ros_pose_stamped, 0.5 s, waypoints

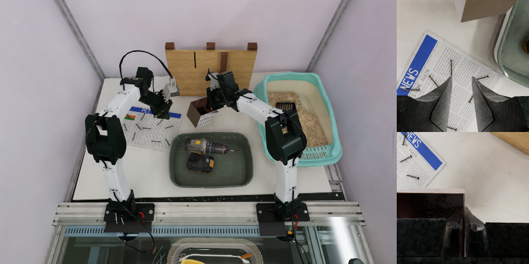R 458 -18 123, 51 56 -65, 55 -80 -26, 3. L 405 166 131, 14 -61 -78, -93 -34 10, 29. Camera -177 -3 949, 51 3 -86, 0 -100 -3
right_pose: {position: {x: 0.4585, y: -0.0180, z: 0.1226}, orientation: {x: -0.881, y: -0.219, z: -0.350, w: 0.232}}
right_gripper: {position: 0.0026}
left_pose: {position: {x: 0.4048, y: 0.1655, z: 0.1315}, orientation: {x: 0.782, y: -0.527, z: 0.243, w: 0.229}}
left_gripper: {position: 0.0286}

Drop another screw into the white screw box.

right_pose: {position: {x: 0.4582, y: -0.0181, z: 0.1224}, orientation: {x: -0.881, y: -0.219, z: -0.349, w: 0.232}}
right_gripper: {position: 0.0000}
left_pose: {position: {x: 0.4137, y: 0.1804, z: 0.0518}, orientation: {x: 0.771, y: -0.548, z: 0.256, w: 0.198}}
left_gripper: {position: 0.0283}
